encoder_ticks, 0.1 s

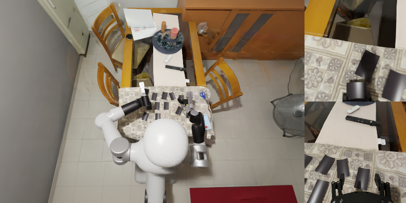R joints -6 21 0 -125 29 61 -9, 462 -216 138, 79 15 -59, 18 -98 0, 69. L joints -57 33 77 -95 -128 11 80, 463 139 44, 37 11 -92, 29 -96 0, 48. Camera 40 51 1278, 31 1 -95, 5 -100 1
1977,2290,2045,624,2380,2744,1944,69,1394,2422,2929,968,593,2169,2953,48

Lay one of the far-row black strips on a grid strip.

1977,2290,2045,624,2380,2744,1944,69,1364,2404,3009,915,584,2115,2952,42
